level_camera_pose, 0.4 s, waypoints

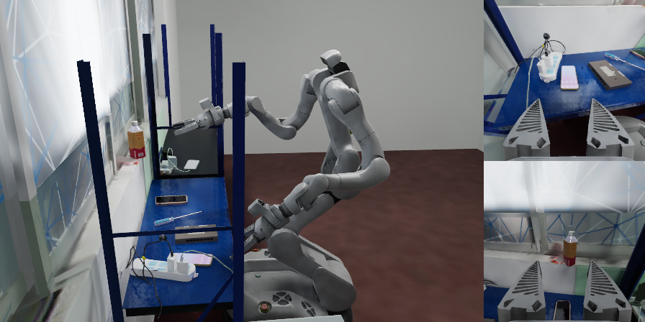R -318 557 1973, -94 27 -19, -20 0 98, 119. L -27 856 1391, -74 67 5, 7 0 100, 119. Base. Camera 931, 0 34 94, 100 0 0
R421639743406527481480500598119 L493714598426567505507500600119 B500500500

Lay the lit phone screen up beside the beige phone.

R421639743406527482481500598119 B520496499
